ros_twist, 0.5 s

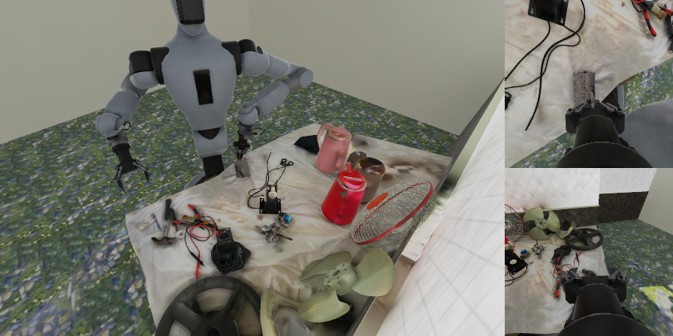R 290 -340 246, 78 20 -59, 24 -97 -1, 90. L 46 137 71, -2 -21 -98, -10 -97 21, 8. Camera 1007 -63 959, -69 20 -70, 28 96 0

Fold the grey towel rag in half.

right_twist: {linear: {x: 0.000, y: 0.000, z: 0.000}, angular: {x: 0.00, y: 0.00, z: 0.00}}
right_gripper: {position: 0.090}
left_twist: {linear: {x: -0.001, y: -0.010, z: 0.008}, angular: {x: 0.00, y: 0.00, z: 0.00}}
left_gripper: {position: 0.026}
